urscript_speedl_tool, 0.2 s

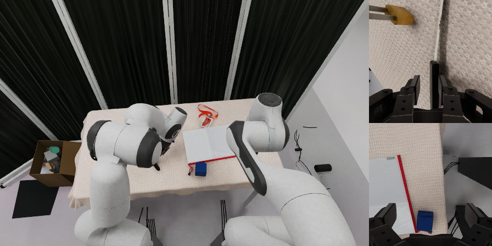R 264 842 438, 2 100 1, 0 1 -100, 85. L -164 1113 517, -45 80 -40, 62 60 50, 25. Camera 1156, 0 83 56, 100 0 0

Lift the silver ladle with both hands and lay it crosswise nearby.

speedl(in_tool([0.000, 0.000, 0.000, 0.00, 0.00, 0.00]), a=5) # right
rq_move(0) # right
speedl(in_tool([-0.001, 0.001, 0.010, 0.00, 0.01, 0.00]), a=5) # left
rq_move(181) # left
